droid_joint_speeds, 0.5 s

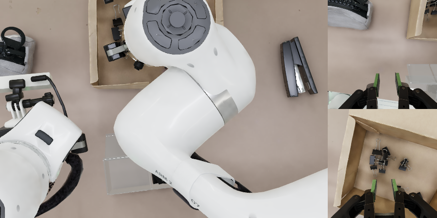R joints 39 18 2 -111 1 140 21, 504 25 69, 12 15 -98, 35 -93 -10, 30. L joints -38 -27 -2 -151 11 131 -53, 334 168 132, 17 4 -98, 17 -99 -1, 36. Camera 362 -8 805, 3 -1 -100, 0 -100 1

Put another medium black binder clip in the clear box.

[0.00, 0.04, 0.01, 0.04, 0.01, 0.00, 0.00, 0.63, -0.01, 0.00, 0.01, 0.00, 0.01, 0.00, 0.00, 0.55]
